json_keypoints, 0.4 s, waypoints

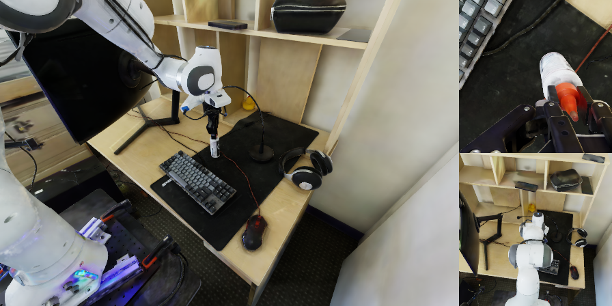R 604 -4 129, -2 0 -100, 89 45 -2, 24. Camera 100 -455 617, 60 44 -66, 58 -81 -2
{"arm": {"points": [606.2, -3.4, 248.8, 584.7, -13.5, 129.2, 623.7, 6.2, 128.5]}}

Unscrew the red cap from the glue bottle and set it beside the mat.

{"arm": {"points": [609.1, -3.2, 243.5, 599.0, -7.1, 123.6, 617.2, 1.3, 123.4]}}
